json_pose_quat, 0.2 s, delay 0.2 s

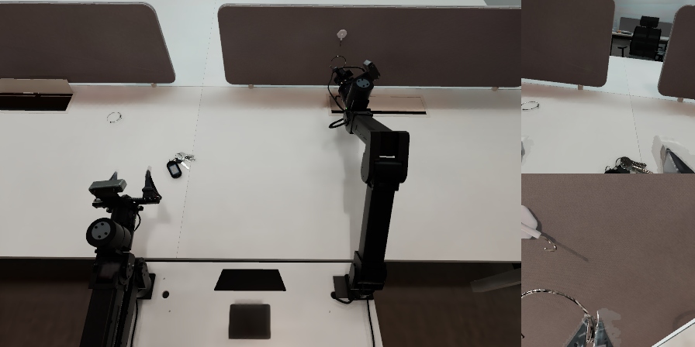R 679 -308 168, 100 7 -7, -1 -63 -78, 4. L 243 311 196, 100 4 5, 4 -99 10, 86. Camera -135 -25 864, 50 0 -87, 0 -100 1
{"right": {"position": [0.679, -0.308, 0.168], "rotation": [0.315, -0.670, 0.293, -0.605], "gripper": 0.004}, "left": {"position": [0.243, 0.311, 0.196], "rotation": [0.020, 0.689, 0.050, 0.723], "gripper": 0.086}}

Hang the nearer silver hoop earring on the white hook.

{"right": {"position": [0.701, -0.313, 0.183], "rotation": [0.352, -0.629, 0.315, -0.618], "gripper": 0.000}, "left": {"position": [0.242, 0.311, 0.196]}}
